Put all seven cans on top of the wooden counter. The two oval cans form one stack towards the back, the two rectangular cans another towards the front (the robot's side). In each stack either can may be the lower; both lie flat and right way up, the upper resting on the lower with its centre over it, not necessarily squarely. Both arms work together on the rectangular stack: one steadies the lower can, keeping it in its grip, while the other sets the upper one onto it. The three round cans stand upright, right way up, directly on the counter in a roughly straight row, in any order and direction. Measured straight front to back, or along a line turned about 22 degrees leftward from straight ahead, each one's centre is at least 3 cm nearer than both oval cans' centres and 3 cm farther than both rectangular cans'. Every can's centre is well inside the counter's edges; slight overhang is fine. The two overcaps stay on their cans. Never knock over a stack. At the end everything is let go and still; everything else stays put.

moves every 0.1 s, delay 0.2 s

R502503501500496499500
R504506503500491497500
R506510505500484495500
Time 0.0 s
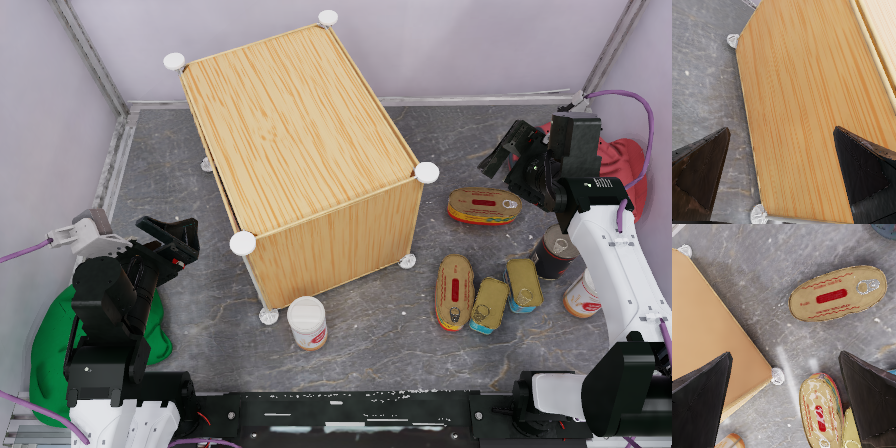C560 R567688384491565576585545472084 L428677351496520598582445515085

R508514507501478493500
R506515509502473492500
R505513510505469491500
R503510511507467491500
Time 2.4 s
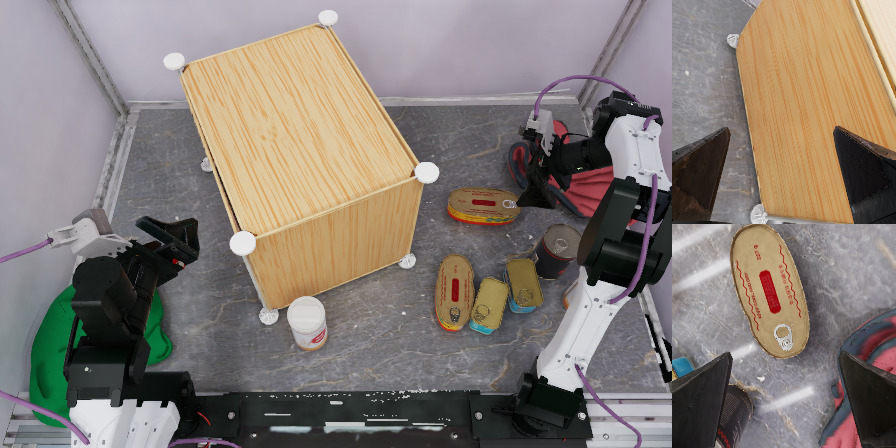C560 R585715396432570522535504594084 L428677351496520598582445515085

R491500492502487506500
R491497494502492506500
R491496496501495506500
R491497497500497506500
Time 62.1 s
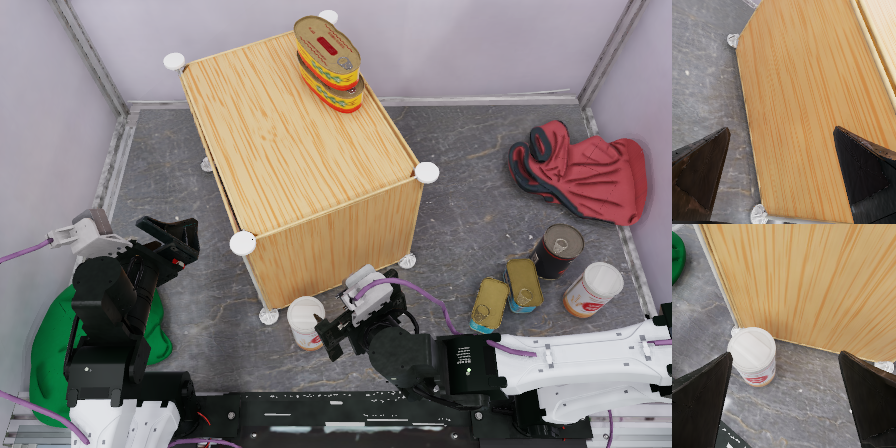C560 R494687326442522578579495561084 L428677351496520598582445515084

R491530484
R492526488501501503500
R492520492501501504500
R493520493501501504500
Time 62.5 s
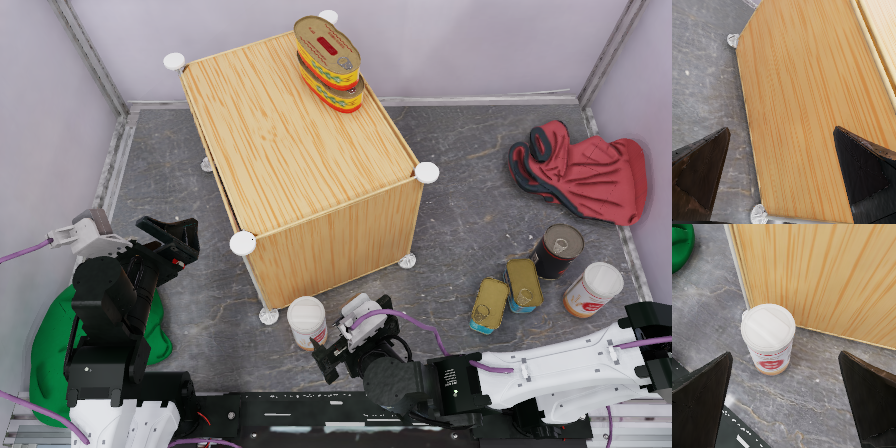C560 R491697320440522577578497563084 L428677351496520598582445515084

R494521494
R495516495
R496510496
R497509498
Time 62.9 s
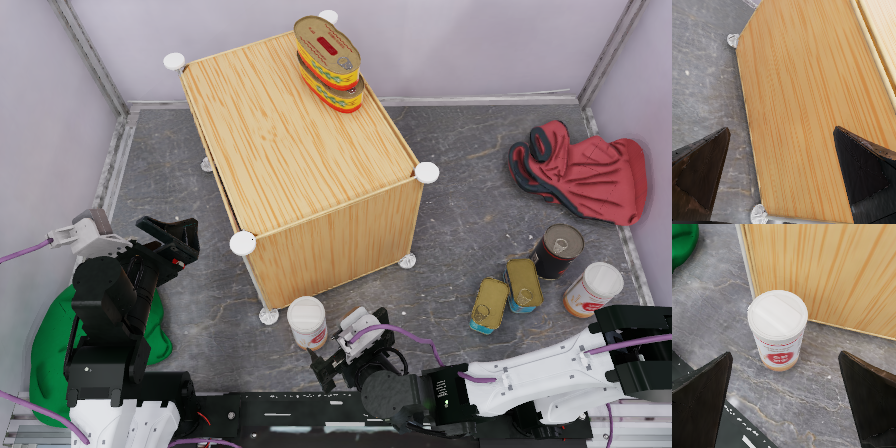C560 R490703318438520576578498563084 L428677351496520598582445515084

R498510499
R498513500
R499515500
R499515500
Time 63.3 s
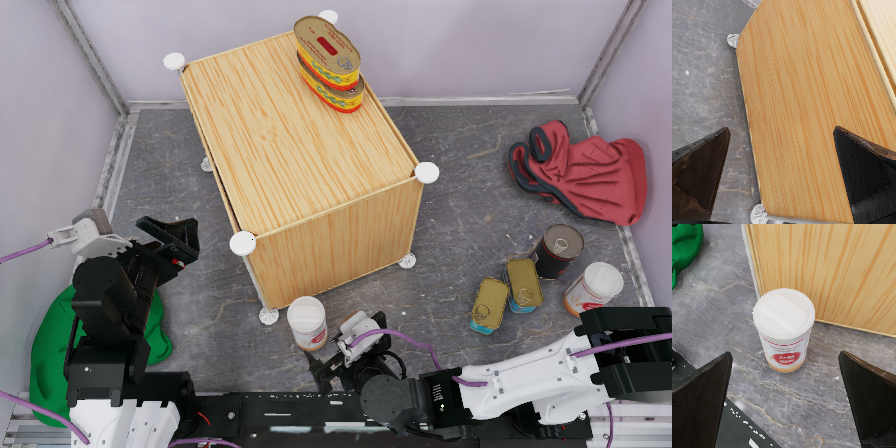C560 R489705317438518576578501563084 L428677351496520598582445515084

R499513500
R500510500
R500508500
R501506500
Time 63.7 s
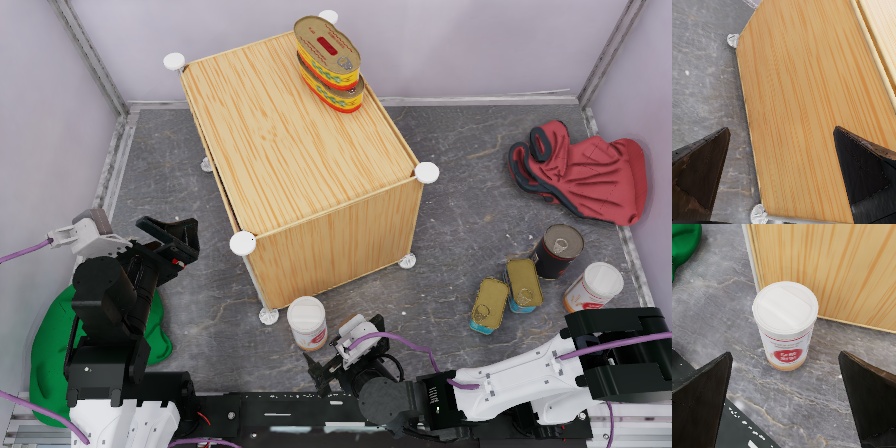C560 R488707317438518576578501563084 L428677351496520598582445515084

R501507500
R501508500501501497500
R502508500501501497500
R502507500501501497500
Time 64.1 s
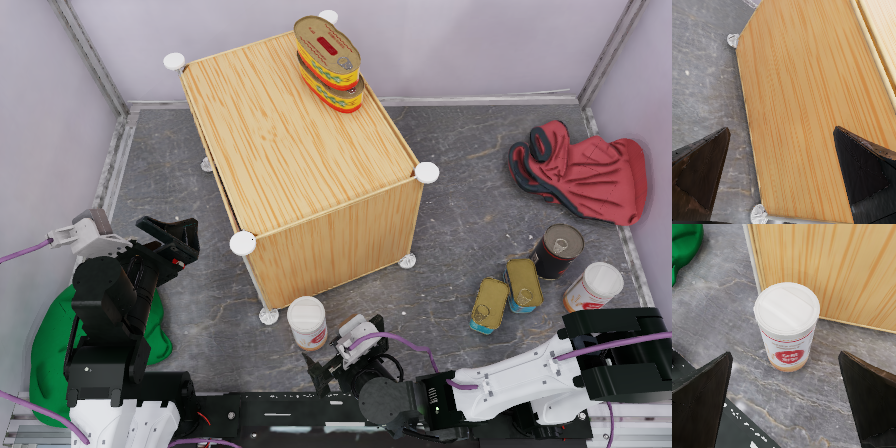C560 R488707317438518576578502563084 L428677351496520598582445515084

R502504500
hold
hold
hold
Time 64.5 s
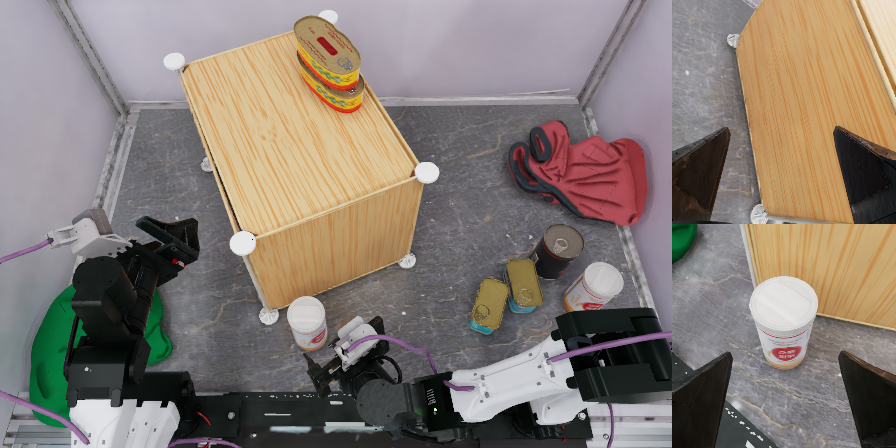C560 R488709317439519577578500562084 L428677351496520598582445515084

hold
R498506501
R497511503
R495517505
R494519508
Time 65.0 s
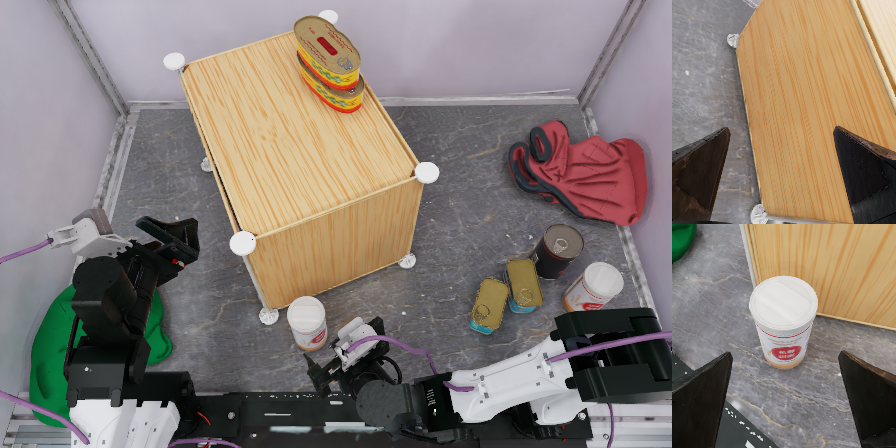C560 R488710317439519577579499562084 L428677351496520598582445515084

R492517510
R490514511499498503500
R488511512499498503500
R486509512499497503500
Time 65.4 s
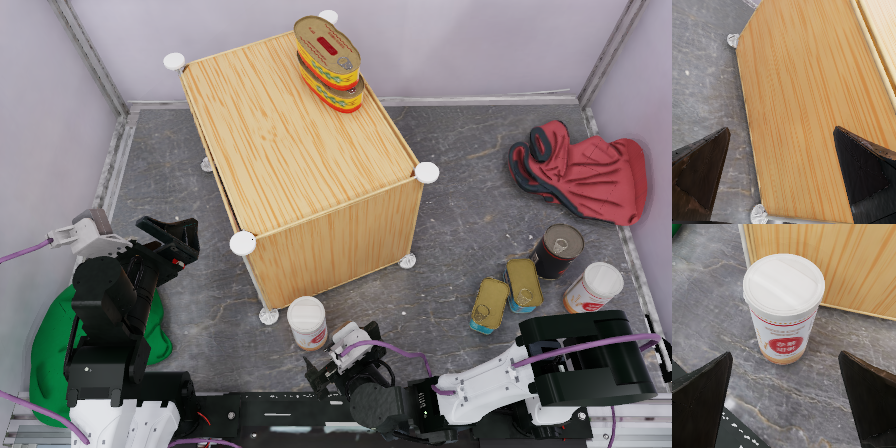C560 R487717319441520578579497561084 L428677351496520598582445515084

R485508512500497503500
R483507512500497503500
R482504512500497504500
R480501513500497504500
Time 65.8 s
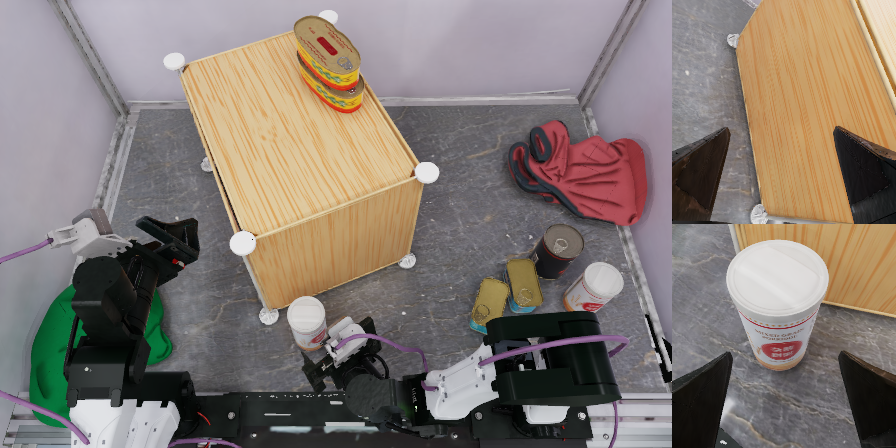C560 R486723322441521578579497561084 L428677351496520598582445515084

R478497514500497505500
R476494514501497506500
R475492513501497506500
R476492512501497505500
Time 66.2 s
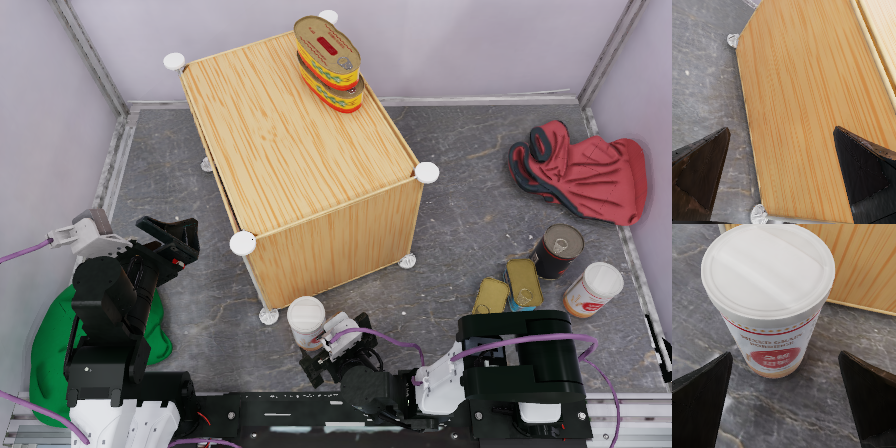C560 R484728326441522578579496561084 L428677351496520598582445515084

R477490511501497505500
R479489511501497505500
R482490510501497504500
R483490508501497504500
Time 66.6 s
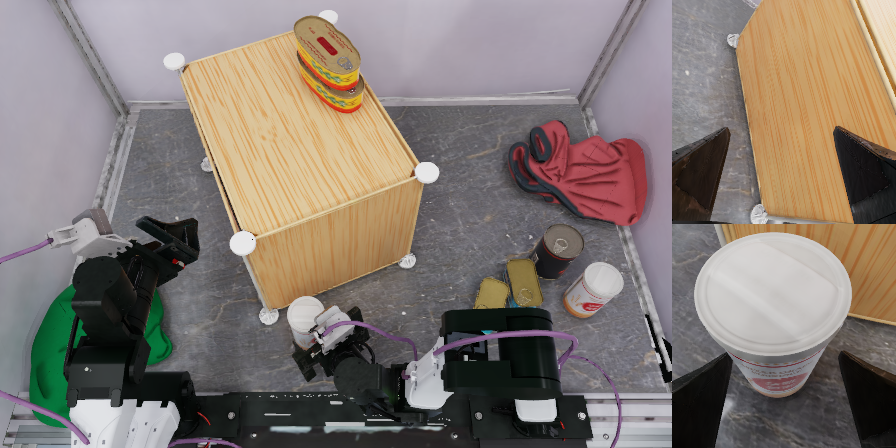C560 R481730329441522578579497561084 L428677351496520598582445515084

R485489506501498504462
R486489504500498504462
R488489504501498504471
R488488504501499504481
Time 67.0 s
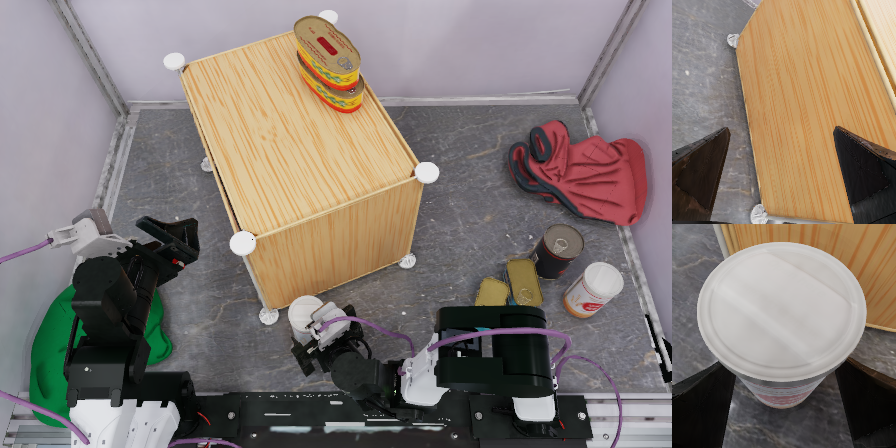C560 R479730330440522577579497562070 L428677351496520598582445515084

R489489504501499504481
R489489504501499504481
R491483503501499503490
R493478502501499504490
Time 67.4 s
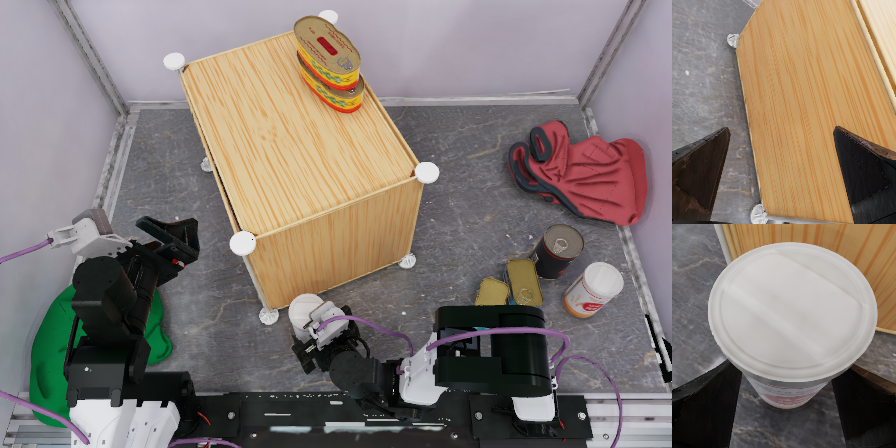C560 R478730331440522577578497562066 L428677351496520598582445515084

R495468500501500504490
R497458499500500504490
R498449498501500505490
R496442498501501508490
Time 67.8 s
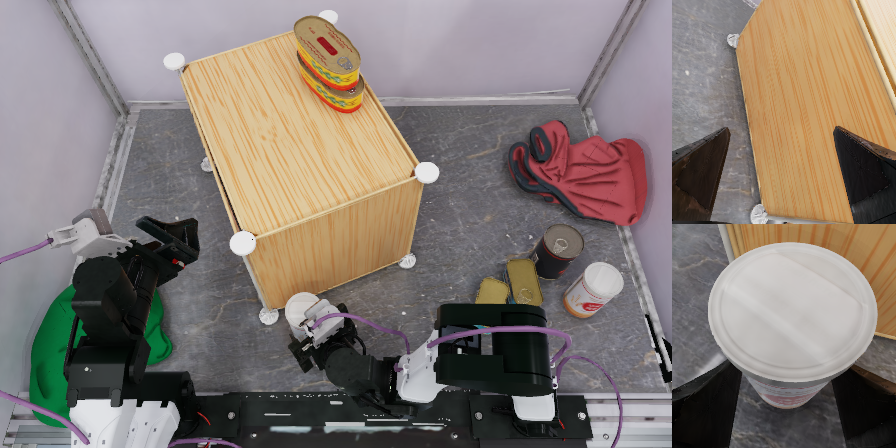C560 R478729331440524576577495563066 L428677351496520598582445515084

R495452499501501509490
R497466500501501507490
R498478500501501506490
R498482500501501506490
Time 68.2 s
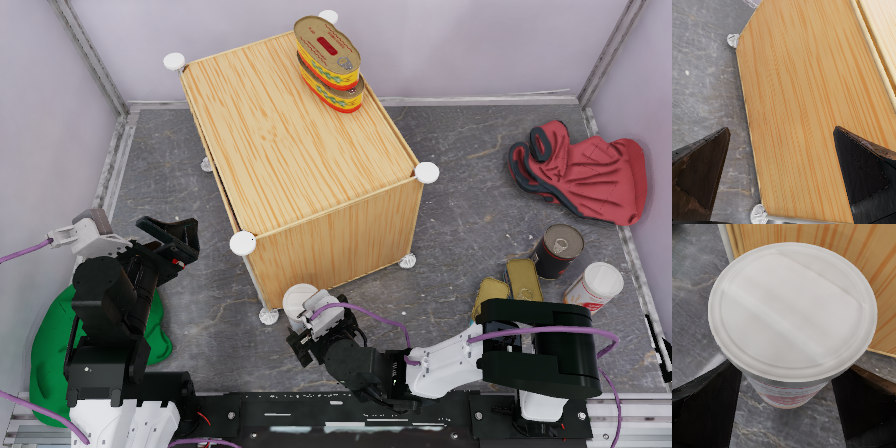C560 R478719331439523576577496563066 L428677351496520598582445515084

R497479500501501508490
R496477501501501508490
R496478501501501508490
R496479500501501508490
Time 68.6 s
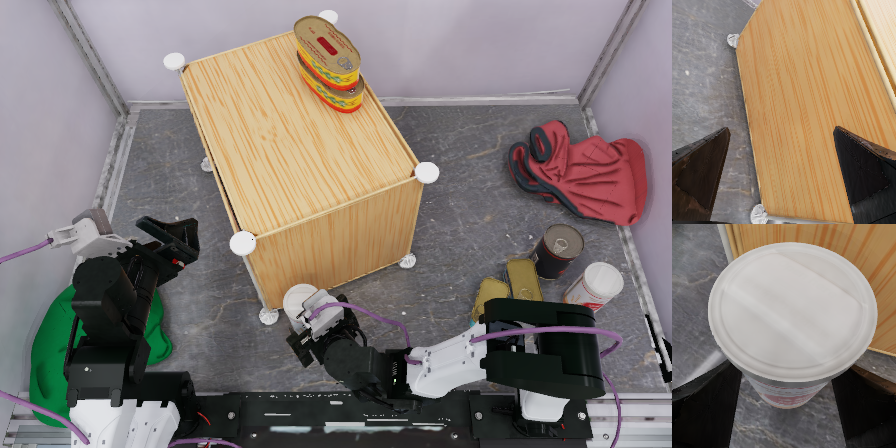C560 R478720331440525576577494563066 L428677351496520598582445515084

R497485500501501506490
R497491500500501504490
R498496500
R498497500
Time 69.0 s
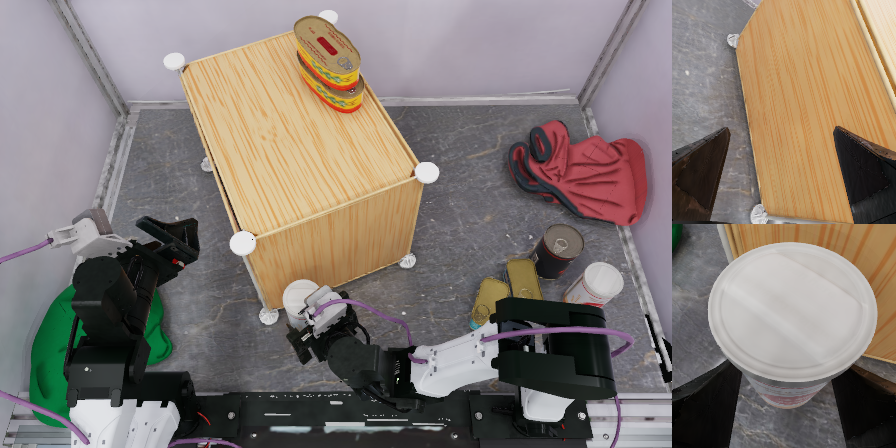C560 R478715331439521576577498563066 L428677351496520598582445515084

R499498500
hold
hold
hold
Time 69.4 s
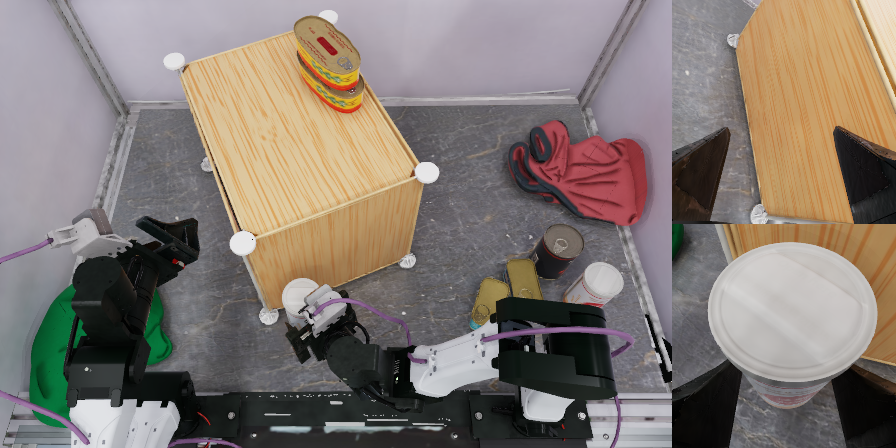C560 R477714331439520576578498563066 L428677351496520598582445515084

R500489499
R501477498
R503458496500498501490
R506445494500497500490
R510439492500496497490
R511441491499494494490
R511447491499493490490
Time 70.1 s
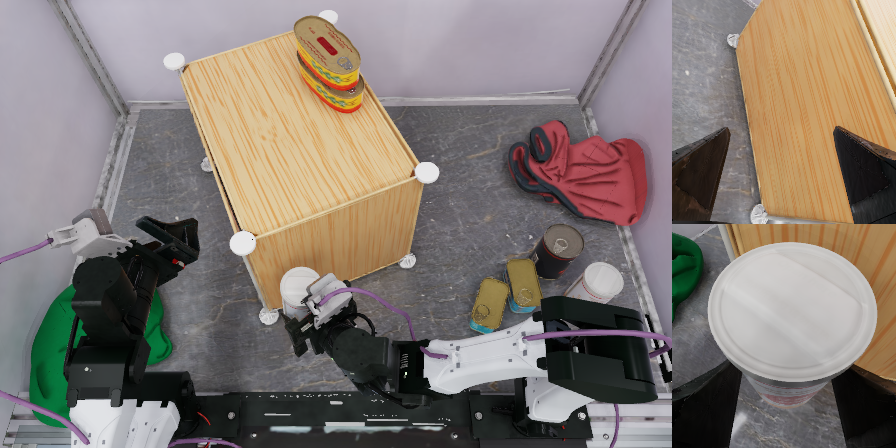C560 R477698331437514576577504563066 L428677351496520598582445515084

R511454492499492487490
R508458495499491484490
R506459498499490484490
R502460508499490484490
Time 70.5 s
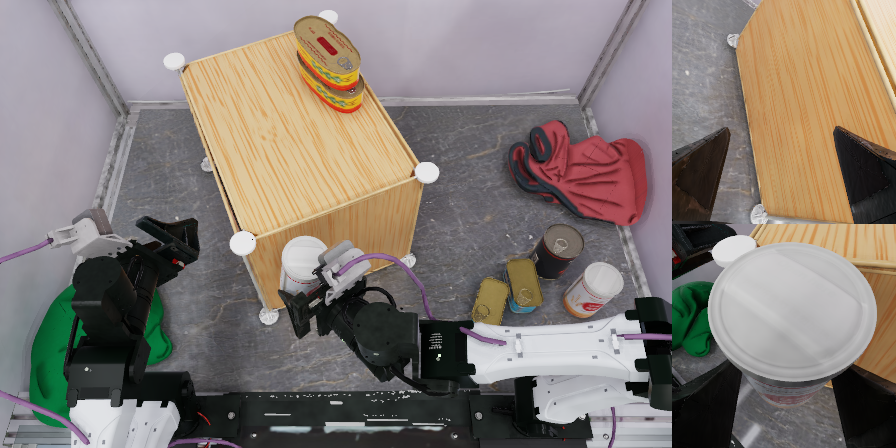C560 R480671329434510575575509565066 L428677351496520598582445515084

R499460516500491485490
R493467532500492486490
R484476542499492486490
R475499545498491484490
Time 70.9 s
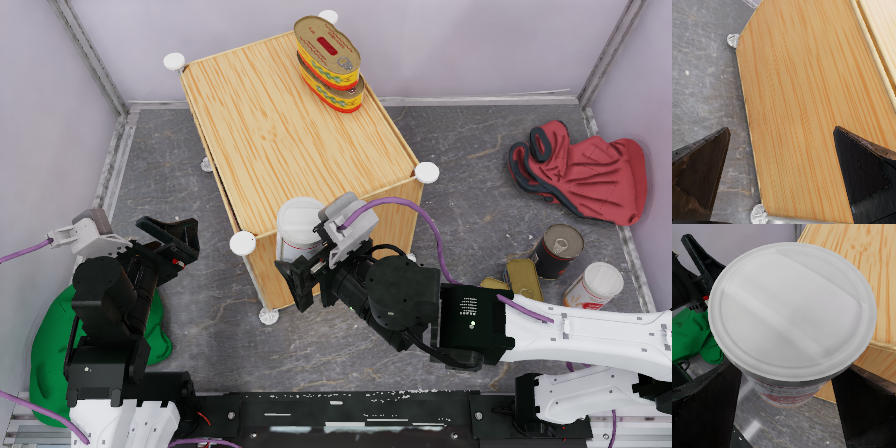C560 R481648332431510571572508569066 L428677351496520598582445515084

R471517542497490483490
R471526537497488484490
R476525523497489487490
R476518525498489491490
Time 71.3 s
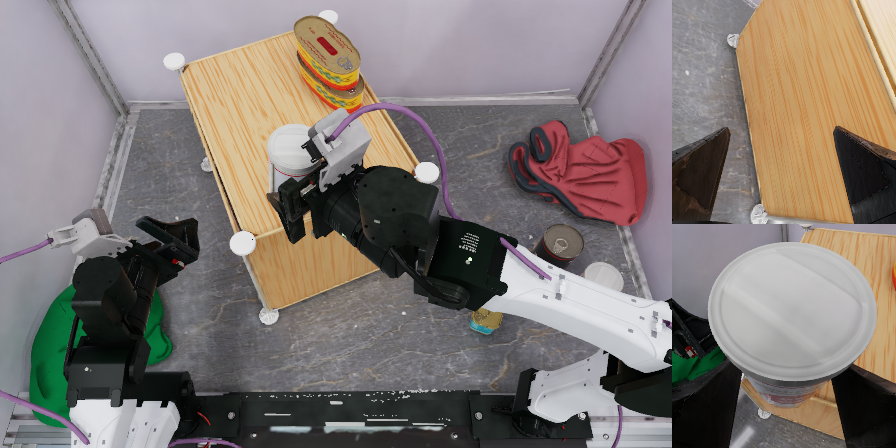C560 R479637348432512572573505568066 L428677351496520598582445515084

R477512529499490494490
R476507539500491496490
R480510533500493496490
R479515534499493495490
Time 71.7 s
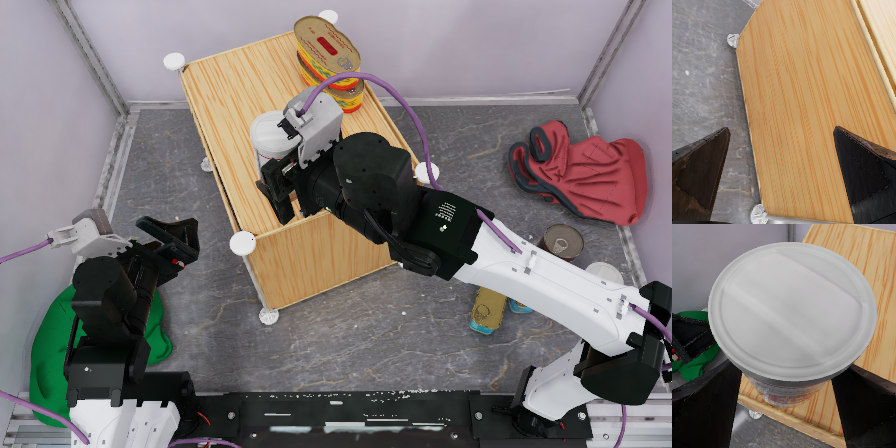C560 R474639356428517568569502573066 L428677351496520598582445515084

R477516533499492495490
R473513537499491497490
R472515541499492497490
R474520544499493496490
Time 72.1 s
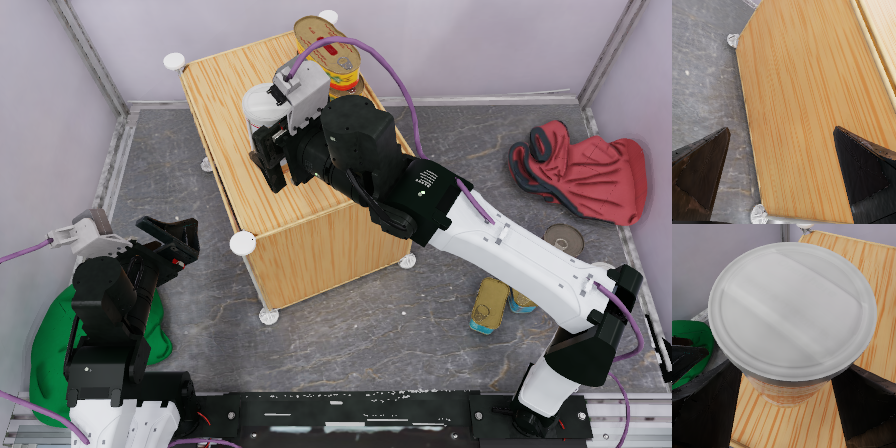C560 R470639368428518567568502573066 L428677351496520598582445515084

R478520535499494496490
R476523529499493496490
R477524523499493496490
R479520519499494497490
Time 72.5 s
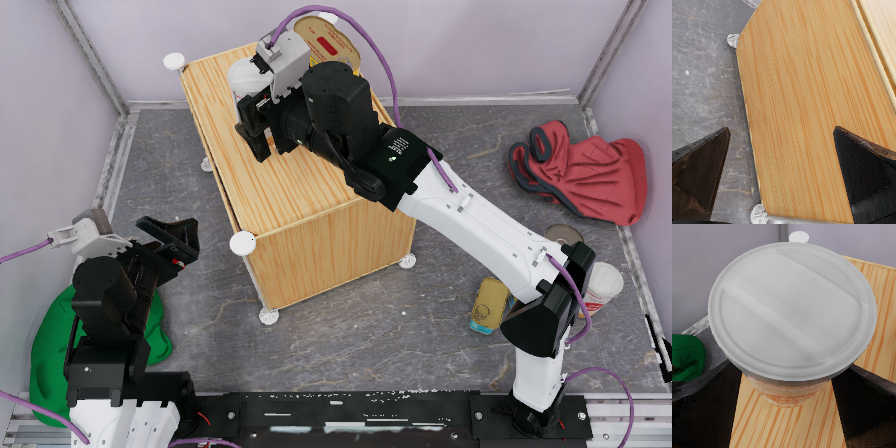C560 R464641381427518566568502574066 L428677351496520598582445515084

R480522516500494497490
R483524512499495497490
R486522510500495497490
R487520510500495498490
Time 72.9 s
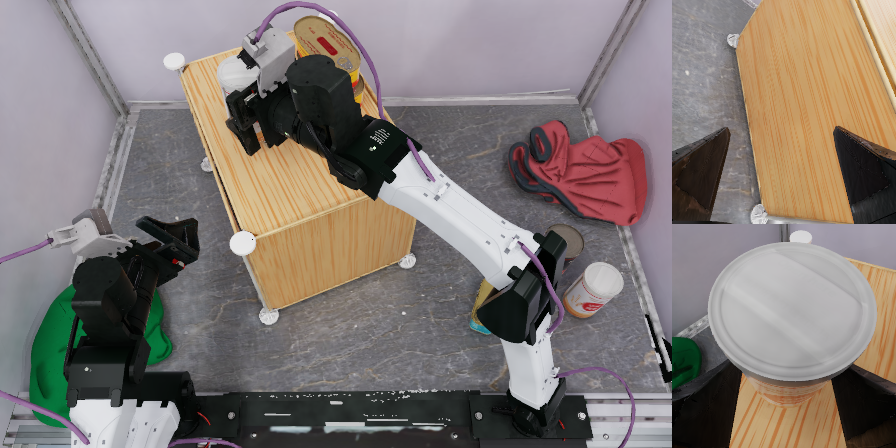C560 R459645386426519565566502575066 L428677351496520598582445515084

R489517509501495499490
R490513508501496500490
R490514508502496500490
R490517509501496500490
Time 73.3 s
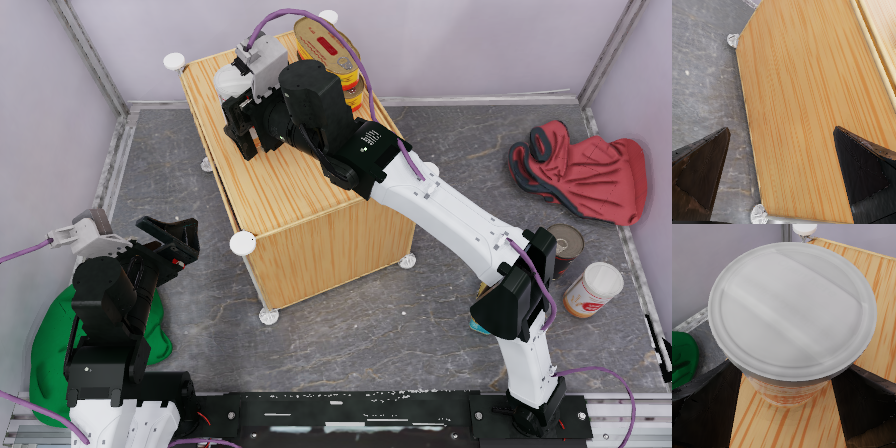C560 R457649387426522564566502575066 L428677351496520598582445515084

R490520509501496499490
R490524508500496499490
R491527508500496498490
R491530508499496497490
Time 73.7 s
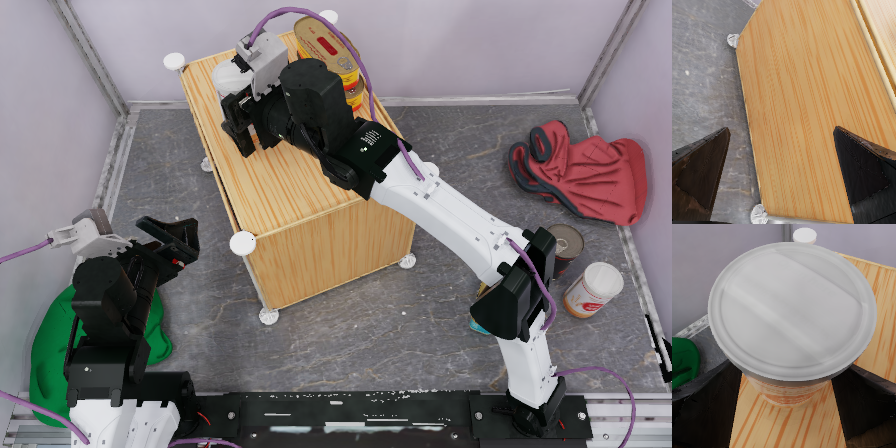C560 R457647387425518564565502576066 L428677351496520598582445515084

R492526507499496497520
R493521506500496498520
R493520506500496498518
R496533504496496493500
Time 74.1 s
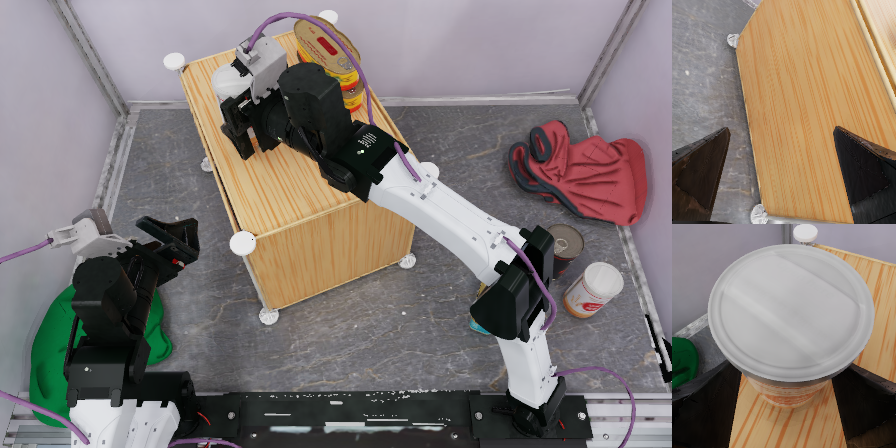C560 R456647388425516564565502576074 L428677351496520598582445515084

R497542503494496490500
R498544503493497489500
R498543503493498490500
R498538502493499491500
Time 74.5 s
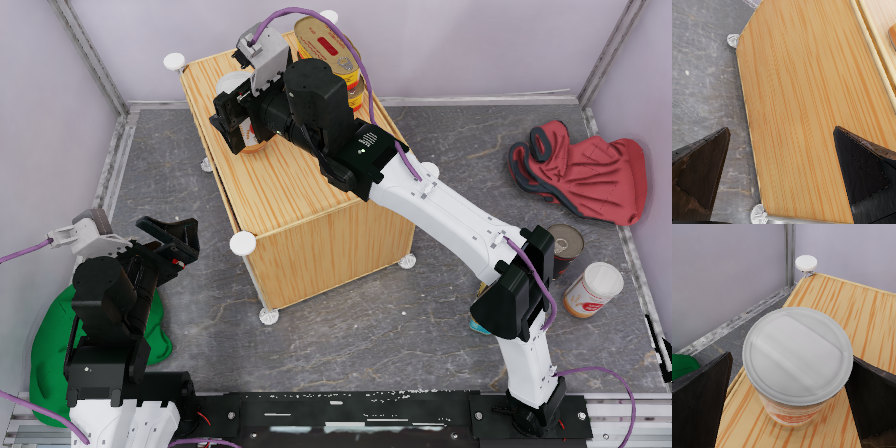C560 R455643389423510564564501577084 L428677351496520598582445515084

R497530501494499493500
R497520501496500496500
R499509501
hold
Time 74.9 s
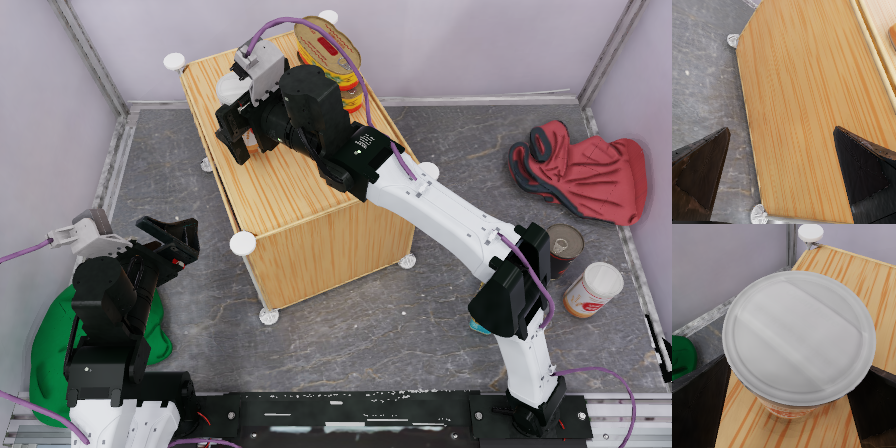C560 R454653389423519561563501578084 L428677351496520598582445515084

R501493500
R501492500
R501492500
R501493500
R501493500
R501493500
R500493500
R500493500
R500494499
R501495500
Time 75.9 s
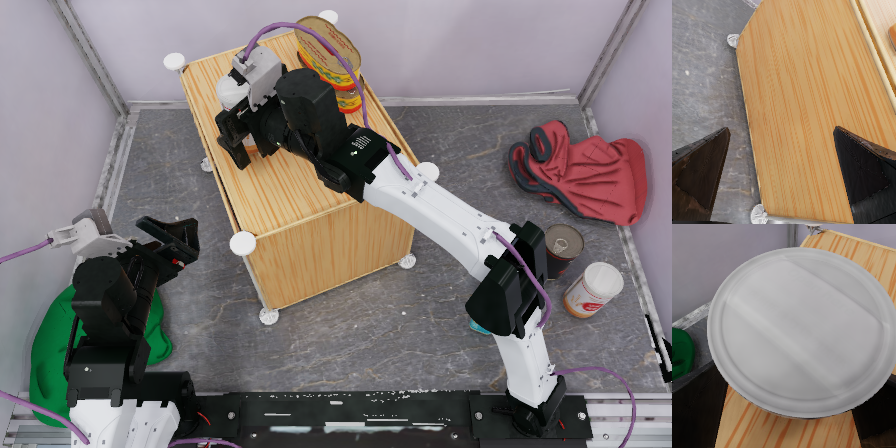C560 R454655389424522561563501578084 L428677351496520598582445515084

R501495500
R501496500
R501497499
R501497499
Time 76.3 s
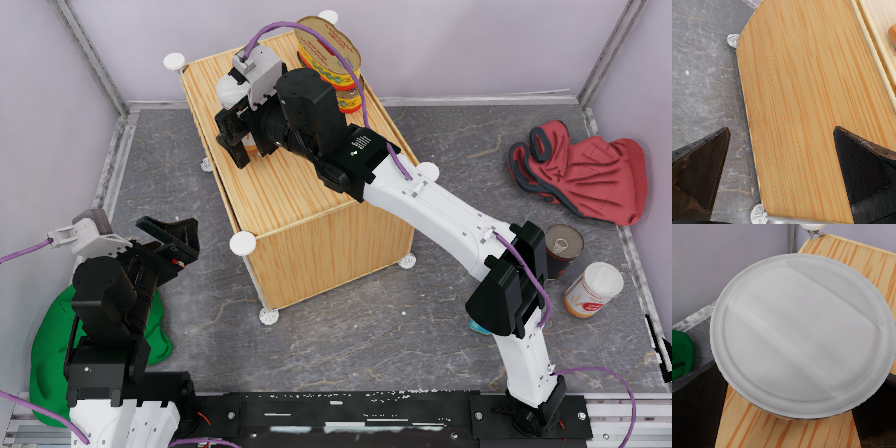C560 R454655389424521561563501578084 L428677351496520598582445515084

R501497499
R501497499
R501497499
R501497500
R501497500
R501497500
R504492496
R508486494
R513483491
R517482488500501500500
R521484485499503499500
R524491485497504498500
R531499484495507497500
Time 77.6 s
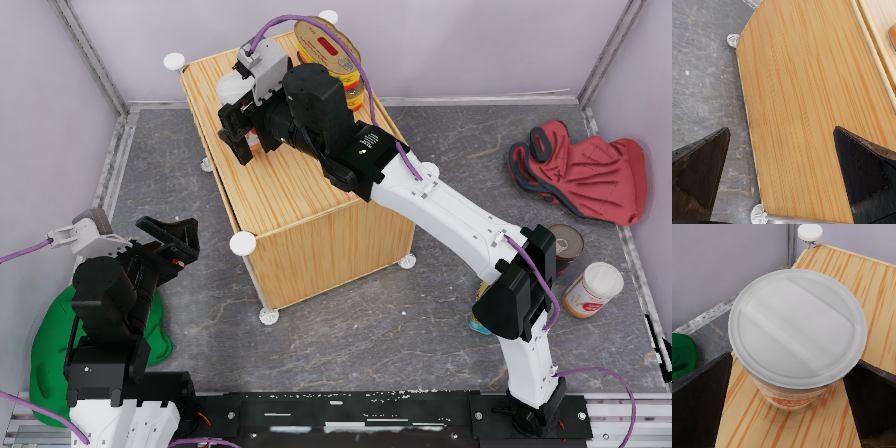C560 R457648387424518562563501578084 L428677351496520598582445515084

R537505483494510496500
R528511487494508495500
R531509487494511496500
R532510486494512496500
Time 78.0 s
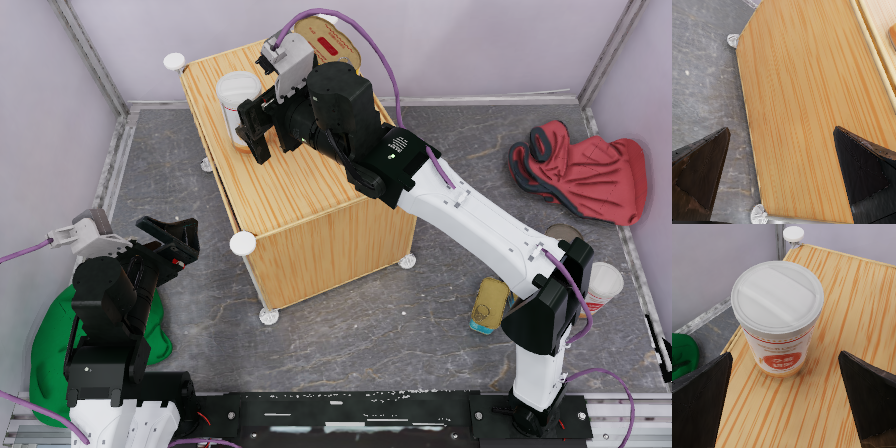C560 R467643383428518567568502573084 L428677351496520598582445515084

R538517483492514495500
R542515481492516495500
R544512481492518496500
R543513483492519496500
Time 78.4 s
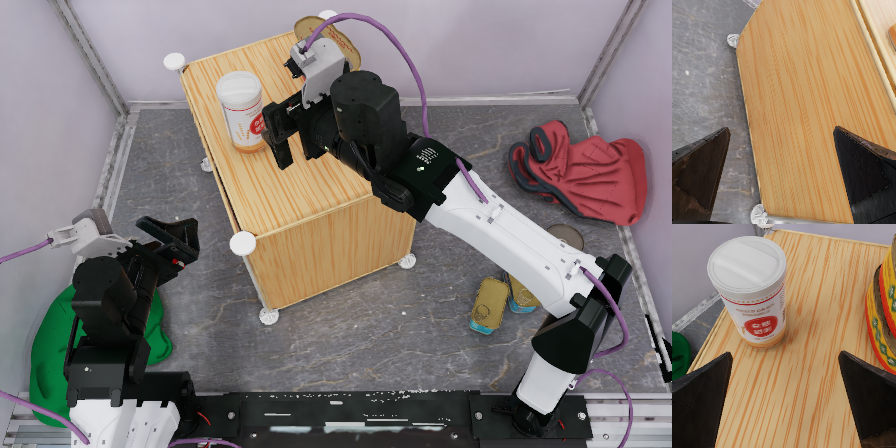C560 R478642379436520574576503565084 L428677351496520598582445515084

R544518485491520496500
R545523487490520495500
R542526489490519495500
R543526490490520495500
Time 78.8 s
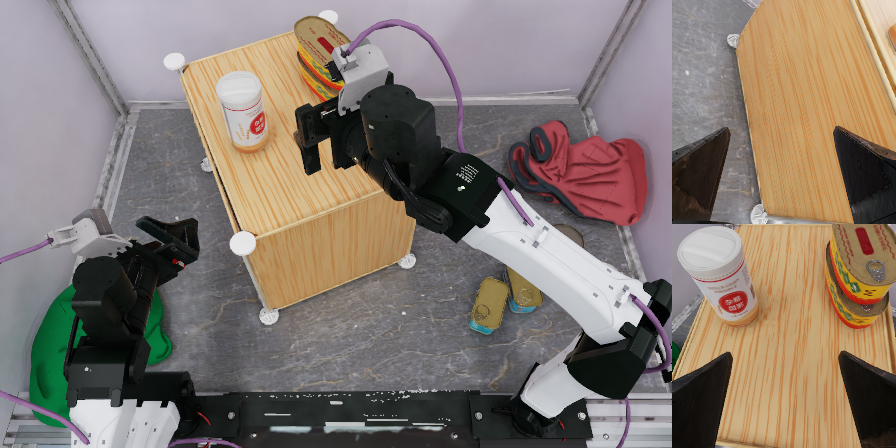C560 R491638373449522583586507550084 L428677351496520598582445515084

R544526489490520495500
R541527490490519495500
R543528490490520494500
R545528491490520494500
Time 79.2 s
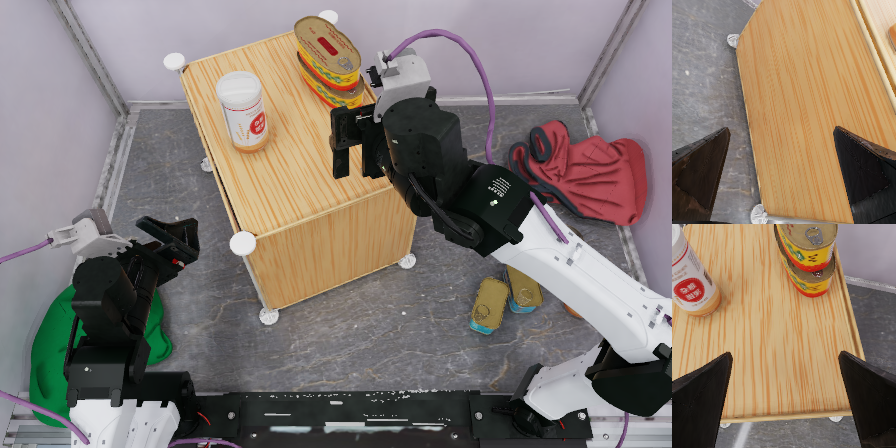C560 R505640370465526590594510533084 L428677351496520598582445515084

R543529492491519494500
R545530493491520494500
R548530495491521495500
R546529497491520495500
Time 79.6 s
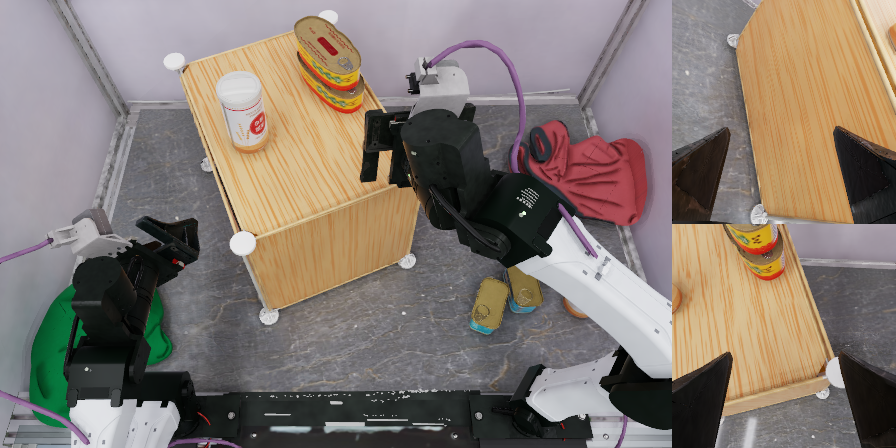C560 R517642367480531593598513516084 L428677351496520598582445515084

R549531498490521495500
R549532498490521494500
R547532498490520494500
R548533498490520494500
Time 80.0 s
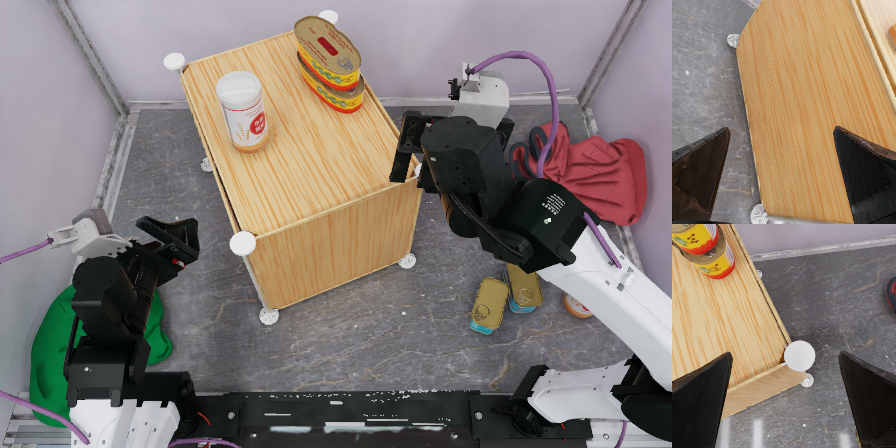C560 R530644365497534594599516498084 L428677351496520598582445515084

R549533499490520494500
R549533499490520495500
R549533500490520495500
R548534501490519495500
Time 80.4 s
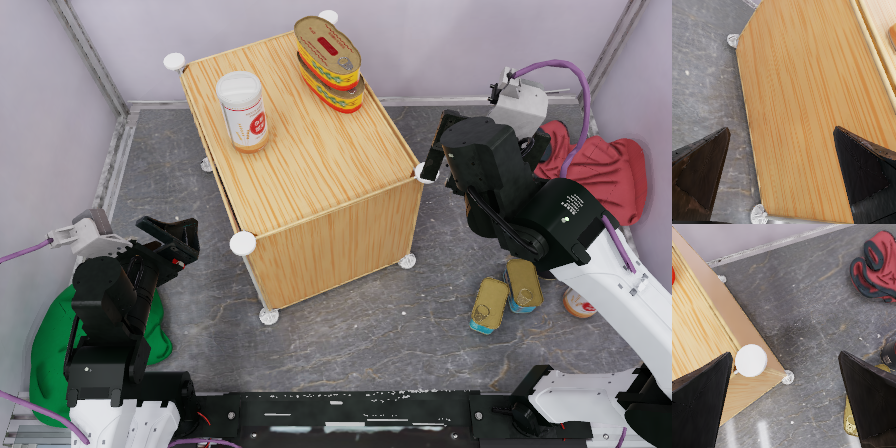C560 R544649366514539591596516479084 L428677351496520598582445515084

R548534501490519495500
R547535502490519495500
R546535502491518496500
R545536502490518496500
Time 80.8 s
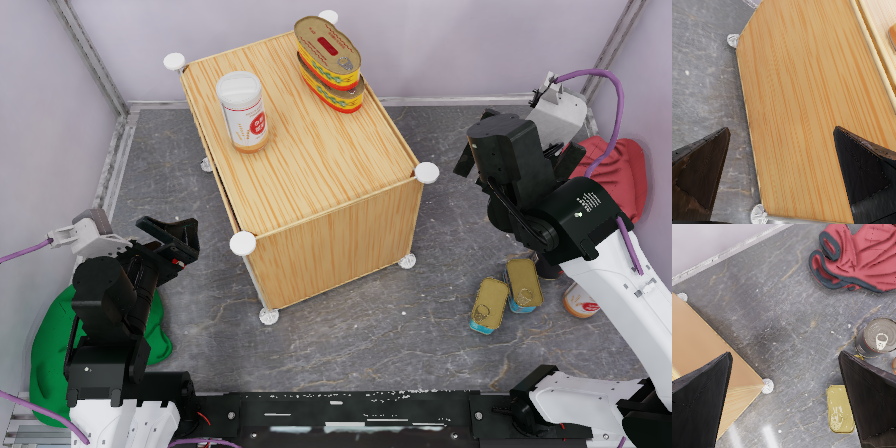C560 R559654367531543585590516459084 L428677351496520598582445515084

R544536503491518497500
R541534506492517498500
R538535507492517499500
R537537507493517499500
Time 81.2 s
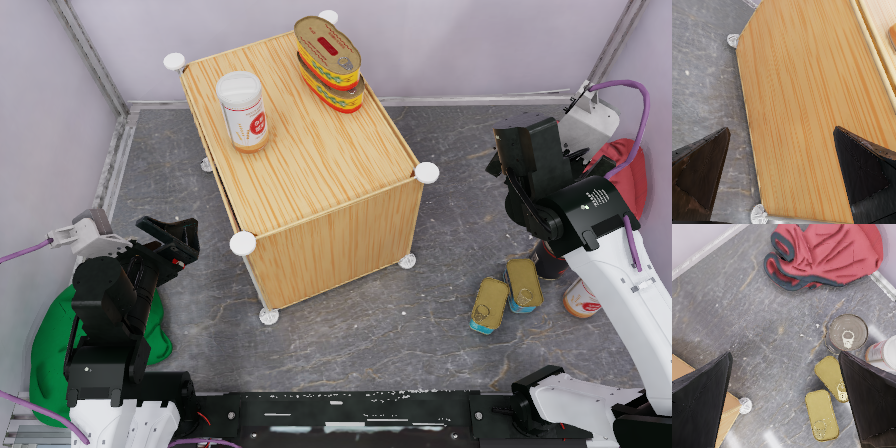C560 R575662367547546575580513441084 L428677351496520598582445515084

R535539509493517500500
R532541509492516500500
R530545509492518499500
R528548508492519499500
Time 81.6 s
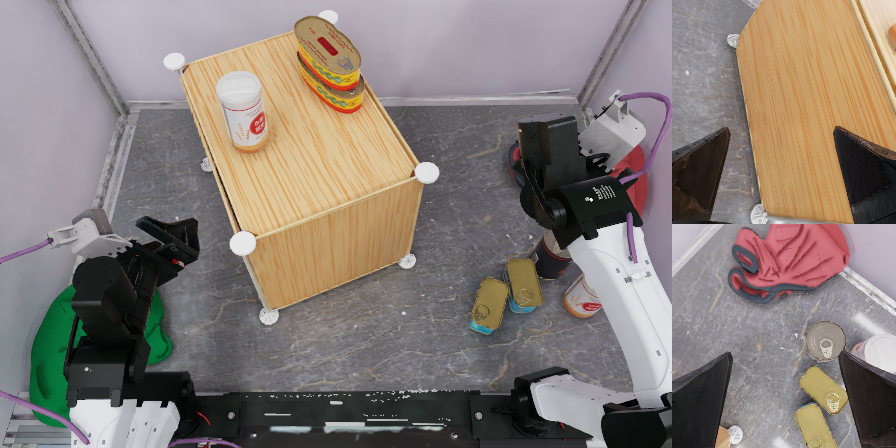C560 R587669368560548564568512427084 L428677351496520598582445515084

R524545505492517498500
R519548500492520496500
R513550495493522495500
R509545493494519494500
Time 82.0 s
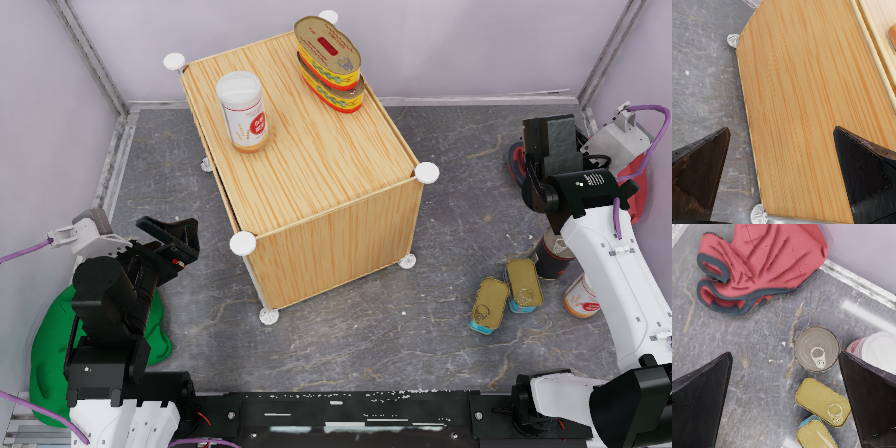C560 R595679370569551552555511417084 L428677351496520598582445515084

R501549487492518493500
R494548481492517492500
R495538482492514492500
R493541479490513491500
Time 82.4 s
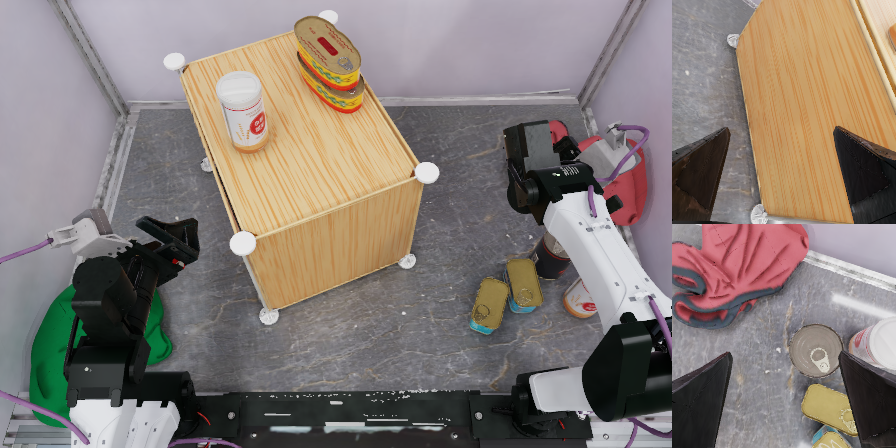C560 R596690371576551539539511409084 L428677351496520598582445515084

R494539476491512490500
R495533477491510489500
R496533477490507489500
R501529478490506489500
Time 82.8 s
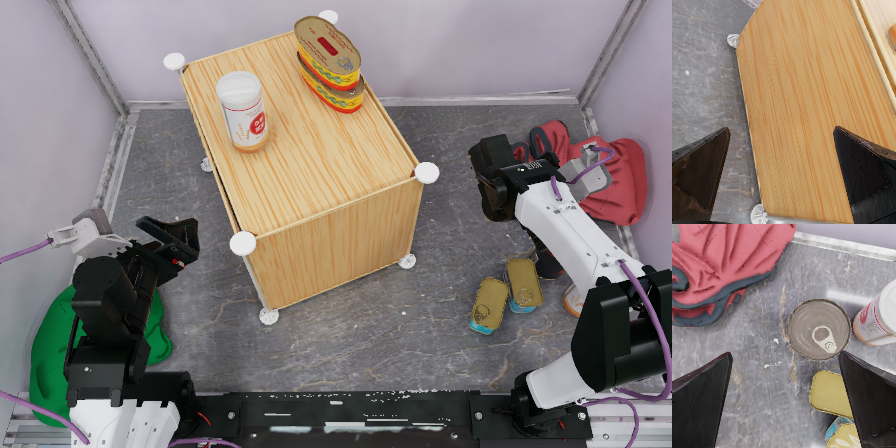C560 R591700369581550531529512405084 L428677351496520598582445515084

R503526480490505489500
R502524482489504490500
R504519483489502490500
R506516483489501490500
